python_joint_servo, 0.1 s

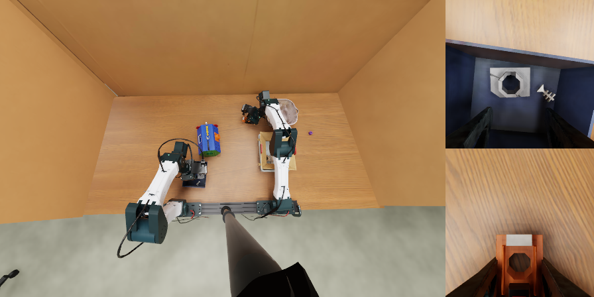R joints 4 151 132 -59 -28 -63, 542 -141 19, 16 47 -87, 94 -35 -1, 38. L joints -7 75 43 -59 18 81, 182 177 74, -5 -31 -95, -100 -4 6, 47. Camera 19 35 896, 35 -1 -94, -2 -100 0
right.servo_j([0.069, 2.634, 2.296, -1.030, -0.481, -1.107])
right.gripper.move(0.038)
left.servo_j([-0.117, 1.304, 0.755, -1.032, 0.308, 1.421])
left.gripper.move(0.047)

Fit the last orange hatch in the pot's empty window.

right.servo_j([0.069, 2.633, 2.301, -1.031, -0.481, -1.108])
right.gripper.move(0.000)
left.servo_j([-0.112, 1.270, 0.818, -1.078, 0.304, 1.427])
left.gripper.move(0.048)
